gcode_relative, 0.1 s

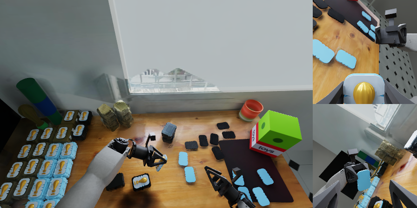R 384 -170 172, 66 69 29, 51 -13 -85, 64. L 437 33 177, -12 -92 -37, -74 -16 65, 49. Base. Camera 161 59 901, 65 0 -76, 0 -100 -1

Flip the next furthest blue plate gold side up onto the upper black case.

T1 G91 G1 X0.0 Y0.0 Z0.0 A0.0 B0.0 C0.0 S66.2
T2 G91 G1 X-3.7 Y13.4 Z-3.7 A2.7 B-1.6 C-0.6 S7.6
